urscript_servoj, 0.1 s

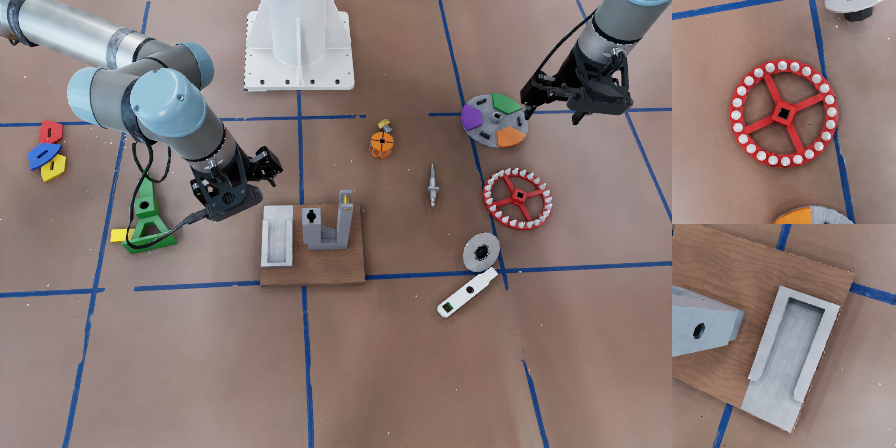R joints 38 -53 91 -81 126 48, 458 -102 101, -12 21 -97, 30 -92 -24, 87. L joints -47 -83 -124 -96 -121 -41, 360 472 165, -2 3 -100, -20 -98 -2, 88. Camera 863 -5 804, -43 7 -90, 7 100 4
servoj([0.6622, -0.9180, 1.5868, -1.4100, 2.1998, 0.8344]) # right
rq_move(2) # right
servoj([-0.8248, -1.4433, -2.1719, -1.6809, -2.1181, -0.7209]) # left
rq_move(0) # left

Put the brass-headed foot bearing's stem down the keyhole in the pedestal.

servoj([0.6342, -0.8951, 1.5678, -1.3851, 2.2023, 0.8656]) # right
rq_move(0) # right
rq_move(2) # left
